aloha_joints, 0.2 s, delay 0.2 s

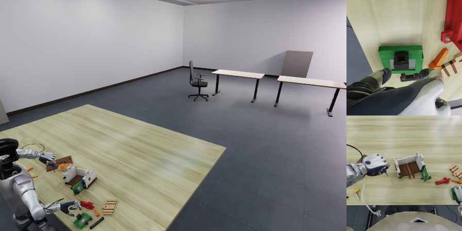R joints 10 -74 74 -29 -83 84 15, 154 -301 67, 15 -49 -86, 98 -1 18, 39, tips -2 70 136, 0 123 134, -11 81 87, -26 81 86, -39 85 77. L joints -48 100 -64 -43 15 7 -5, 247 129 189, 10 -8 -99, 73 -67 13, 15, tips 4 82 131, 2 112 132, 12 82 88, 27 82 88, 40 85 79. Camera -206 -1270 1109, 76 50 -41, 55 -84 0
[-0.838, 1.750, -1.116, -0.757, 0.270, 0.123, -0.094, 0.17, 0.004, 0.082, 0.131, 0.002, 0.112, 0.132, 0.012, 0.082, 0.088, 0.027, 0.082, 0.088, 0.040, 0.085, 0.079, 0.176, -1.285, 1.288, -0.514, -1.452, 1.464, 0.254, 0.42, -0.002, 0.070, 0.136, 0.000, 0.123, 0.134, -0.011, 0.081, 0.087, -0.026, 0.081, 0.086, -0.039, 0.085, 0.077]

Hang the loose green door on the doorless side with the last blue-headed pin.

[-0.838, 1.750, -1.116, -0.757, 0.270, 0.123, -0.094, 0.00, 0.004, 0.082, 0.132, 0.002, 0.112, 0.132, 0.012, 0.082, 0.088, 0.027, 0.082, 0.088, 0.040, 0.086, 0.079, 0.198, -1.255, 1.247, -0.458, -1.318, 1.420, 0.099, 0.47, -0.003, 0.071, 0.136, -0.001, 0.122, 0.134, -0.011, 0.081, 0.086, -0.026, 0.081, 0.086, -0.039, 0.085, 0.077]
